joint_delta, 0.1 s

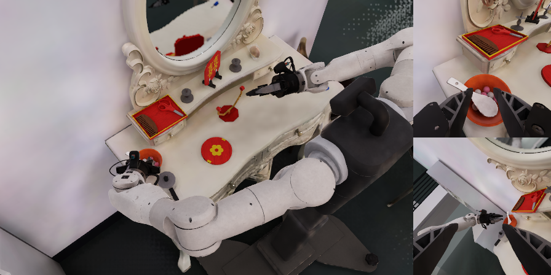R joints -13 -21 -17 -121 121 -7 30, 358 6 410, 32 94 9, 59 -12 -80, 74. L joints -20 -15 57 -71 -80 -6 -42, 484 418 237, 58 -53 -62, -65 -76 3, 35. Camera -124 614 1357, 41 -33 -85, -63 -77 0

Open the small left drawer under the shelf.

R500500500500500500500501 L484511498448497536559499
